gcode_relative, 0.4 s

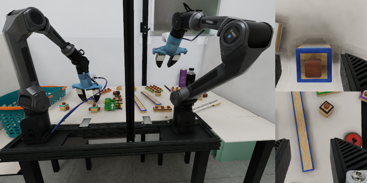R 213 -258 236, 66 6 -75, 8 -100 0, 39. L 279 160 24, 28 -4 -96, -17 -99 -1, 59. Camera -494 -54 318, 95 -8 -31, -9 -100 0

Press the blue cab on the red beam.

T1 G91 G1 X0.0 Y0.0 Z0.0 A0.0 B0.0 C0.0 S39.6
T2 G91 G1 X0.7 Y-0.1 Z-0.1 A0.0 B0.0 C0.0 S59.5
